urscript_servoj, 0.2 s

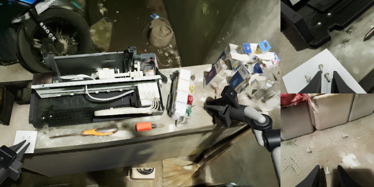R joints 3 40 6 -92 9 9 -60, 511 -287 20, 51 65 -56, 79 -61 1, 18. L joints -16 73 -61 -82 35 -41 1, 399 344 17, 83 -41 -39, -53 -79 -30, 12. Camera 212 35 713, 46 -9 -88, -7 -100 7
servoj([0.0557, 0.7007, 0.1074, -1.6064, 0.1602, 0.1485, -1.0494]) # right
rq_move(204) # right
servoj([-0.2877, 1.2758, -1.0665, -1.4267, 0.6159, -0.7203, 0.0246]) # left
rq_move(222) # left

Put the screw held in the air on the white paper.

servoj([0.0392, 0.6900, 0.0924, -1.5817, 0.1400, 0.1415, -1.0483]) # right
rq_move(202) # right
rq_move(223) # left
